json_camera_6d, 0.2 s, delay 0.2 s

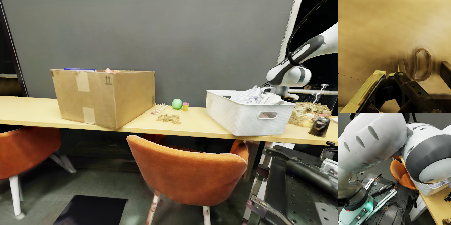R 629 51 846, -7 95 30, 30 31 -90, 53. Camera 292, 5 -95 -31
{"arm": {"position": [0.629, 0.051, 0.846], "rotation": [0.950, -0.023, 0.311, 0.303, 0.305, -0.903], "gripper": 0.053}}

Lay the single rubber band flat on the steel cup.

{"arm": {"position": [0.633, 0.051, 0.849], "rotation": [0.952, -0.054, 0.301, 0.303, 0.310, -0.901], "gripper": 0.054}}
